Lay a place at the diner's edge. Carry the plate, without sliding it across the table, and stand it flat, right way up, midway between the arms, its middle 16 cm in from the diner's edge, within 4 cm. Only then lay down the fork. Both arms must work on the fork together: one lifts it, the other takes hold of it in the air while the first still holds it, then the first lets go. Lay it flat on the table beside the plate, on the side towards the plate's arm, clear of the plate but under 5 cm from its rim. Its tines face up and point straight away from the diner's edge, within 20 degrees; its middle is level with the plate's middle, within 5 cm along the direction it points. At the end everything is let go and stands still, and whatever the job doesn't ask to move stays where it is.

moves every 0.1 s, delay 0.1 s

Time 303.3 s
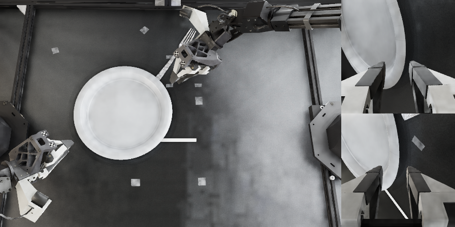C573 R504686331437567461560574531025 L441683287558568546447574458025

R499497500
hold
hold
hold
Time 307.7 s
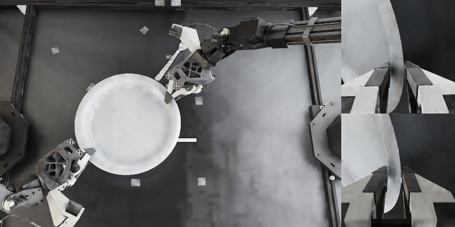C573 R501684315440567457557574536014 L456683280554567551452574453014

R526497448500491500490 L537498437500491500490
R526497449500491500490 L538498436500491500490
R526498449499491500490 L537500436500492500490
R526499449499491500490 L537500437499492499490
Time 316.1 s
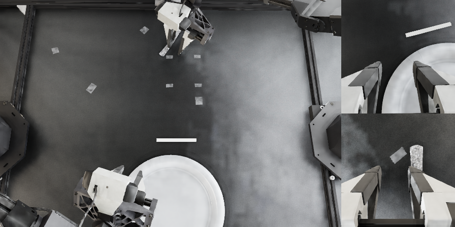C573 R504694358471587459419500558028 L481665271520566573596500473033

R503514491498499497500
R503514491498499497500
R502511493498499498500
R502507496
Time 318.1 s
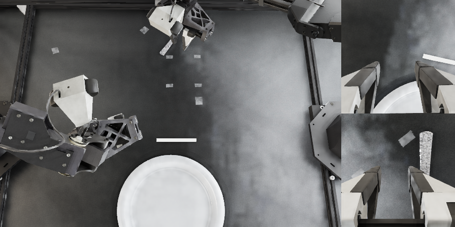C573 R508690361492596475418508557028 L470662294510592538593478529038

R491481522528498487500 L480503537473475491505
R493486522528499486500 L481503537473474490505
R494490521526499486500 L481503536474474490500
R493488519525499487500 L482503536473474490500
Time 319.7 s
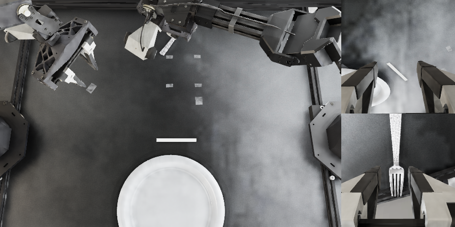C573 R504685371522594527418503557028 L456661323529594485551498586042

hold
R500498500
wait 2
R502505503
R504512506
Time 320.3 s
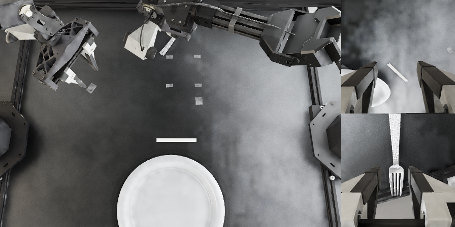C573 R504685371522594527418503557028 L456661323529594484551499586042

R508523510
R512532512
R513533512
R513531510
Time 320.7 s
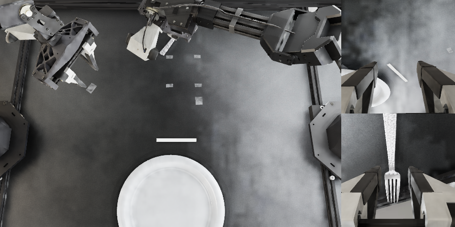C573 R504690373519594528417500556028 L456661323529594484550499586042

R510525505
R508519503
R507516501498500497500
R508514501
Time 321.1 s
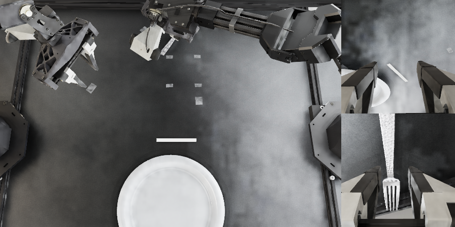C573 R506694375519594528417500556028 L456661323529594484550499586042

R507513500
R507512500
R507512500
R506510501
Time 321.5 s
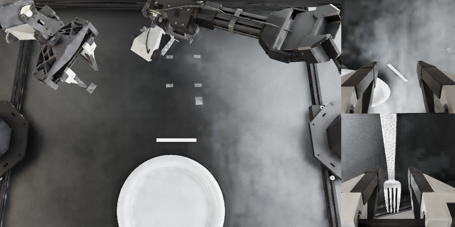C573 R506695375520594528417501556028 L456661323529594484550499586042

R503506501
R501504500
R501501499
hold
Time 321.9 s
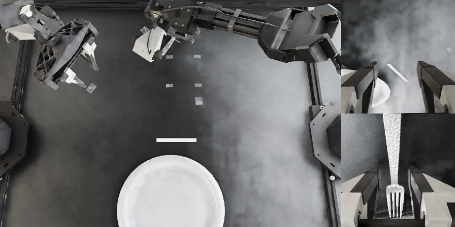C573 R507697375522594527418503557028 L456661323529594484551499586042

hold
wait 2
R500500500500500501471
R499499500500500501471
R501500500500500500485
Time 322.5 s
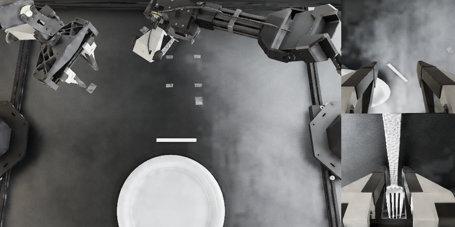C573 R507697375521594527417502556012 L456661323529594484551499586042

R500499500500500500493
R500499500500500500493
R500499500500500500493
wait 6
R500495500
R500490500
R497479497500497501493
R494469494501494501493
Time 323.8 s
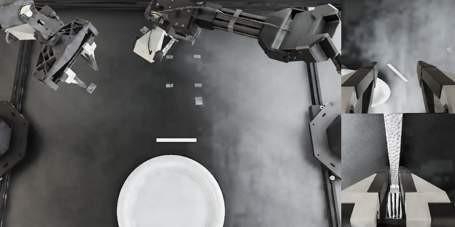C573 R508697375522594526417504556008 L456661323529594484551499586042

R483465479501483502493
R474469464501472502493
R465474449501463502493
R461478441501458502493
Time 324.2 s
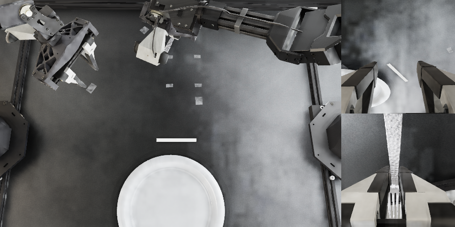C573 R504688369516594529407504536008 L456661323529594484551499586042

R461479440501457502493
R462480441501457502493
R463480441501457502493
R463480440501457502493
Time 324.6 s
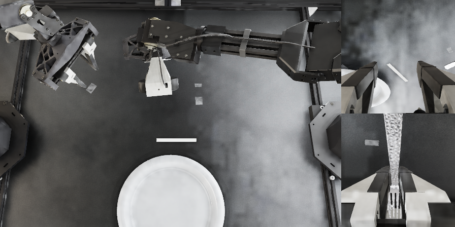C573 R491683349498595532402504482008 L456661323529594484551499586042

R463480440500457502493
R463479439500457502493
R464478444500461503493
R465478447500464504493
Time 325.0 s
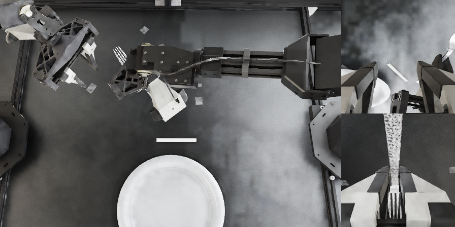C573 R480679329483595525426504433008 L456661323529594484551499586042

R474482462500475504493
R483490475499485503493
R489494487500493502493
R492497493500497501493
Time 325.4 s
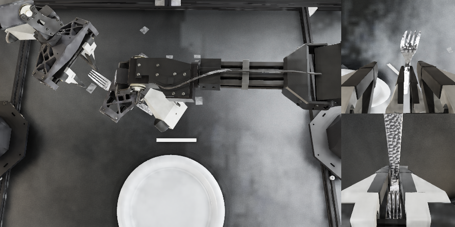C573 R473674317474595517448501415008 L456661323529594484551499586042

R494499496
R495501496
R496501496
R496501496
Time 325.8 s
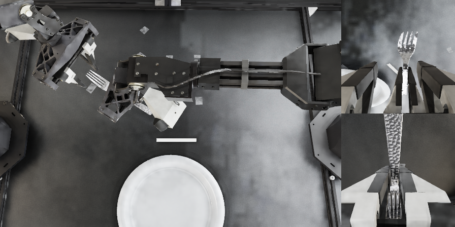C573 R472673317474595517449501414008 L456661323529594484551499586042

R496500496
R498500497
R499500498
hold
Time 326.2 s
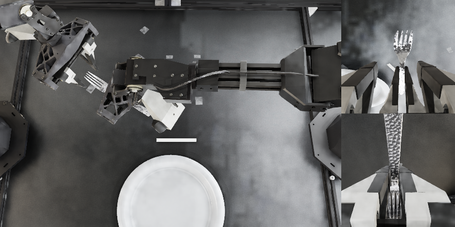C573 R471673316473595517449501414008 L456661323529594484551499586042

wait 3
L504506499
L507513499
L511524497500501500500
L514530495
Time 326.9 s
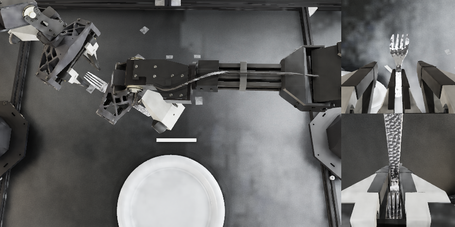C573 R471673316473595517449501414008 L457664324529594485550498587042

L513529494500502500500
L510525494
L506516494
L504510495
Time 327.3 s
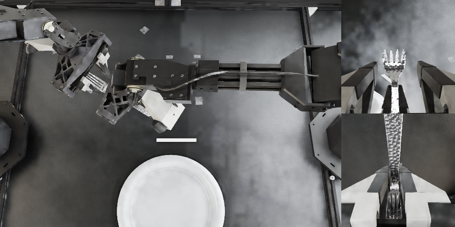C573 R471673316473595517449501414008 L461673323529594485551498586042

L501505496
L501503496
L500502496
L500502496
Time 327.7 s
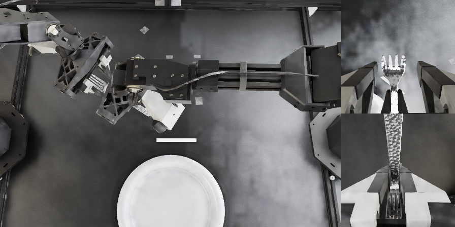C573 R471673316473595517449501414008 L462674323529594485551498586042

L500501496
L500501496
L500501497
L500500498
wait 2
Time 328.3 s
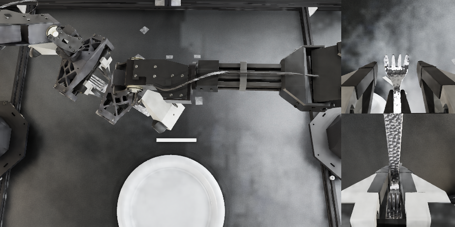C573 R471673316473595517449501414008 L462675322529594485551498586042

hold
L501500500500501500460
L501500500500501500460
L501500500500500500472
L501500500500500500477
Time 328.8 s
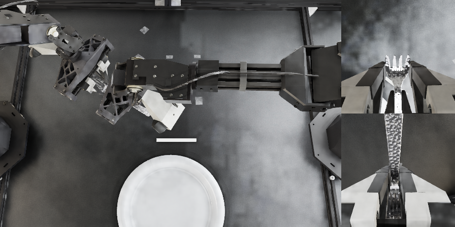C573 R471673316473595517449501414008 L462675322529594484552498586024

L501499500500500500477
L501499501500500500477
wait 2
R500500500500500501525
R500500500500500501525
R500500500500500500518
hold
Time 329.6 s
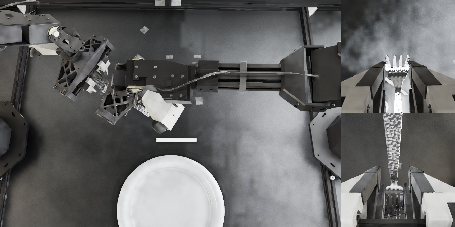C573 R471674316473595517449501414030 L462675322529595484552499585024

hold
R500498500
hold
R501493499
R503488498
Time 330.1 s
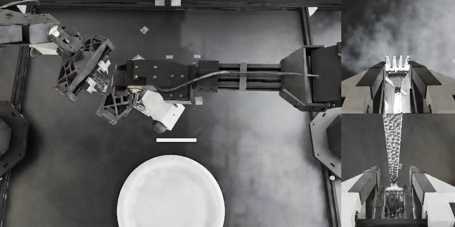C573 R472674316473595517449501414031 L462675322529594484552498585024

R509474495 L500500498500501499490
R514463493 L499501495500502500490
R530462491 L499503479500510500490
R543470488 L498506462501518501490
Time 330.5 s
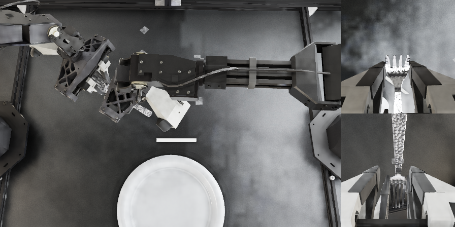C573 R475667315474595517449501414031 L462675321529594484554498584024

R555476488 L497509445501526501490
R561481488 L496511436502531502490
R561485489 L494512433502533502490
R559488490 L493512433502534502490
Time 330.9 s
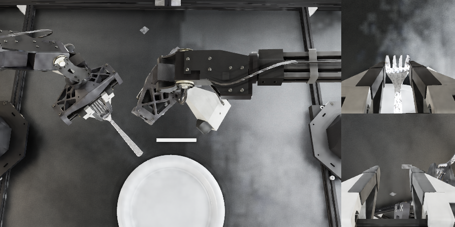C573 R494658312473595517449501414031 L463678302521595478578497563024

R543494492 L493513434502534502490
R528499494 L492515434502533502490
R514502496 L493516438502532503490
R506504498 L495515442502530502490
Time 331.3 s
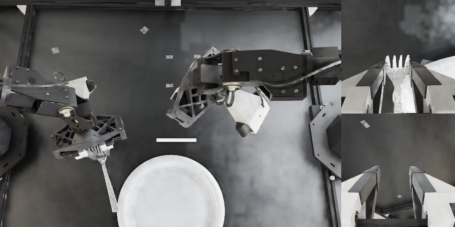C573 R508654310472595517450501414031 L461682278509596473597498526024

R502504498 L497519459502522501490
R501505498 L497524474501514501490
R500504498 L499525490501506500490
R500504498 L500524497
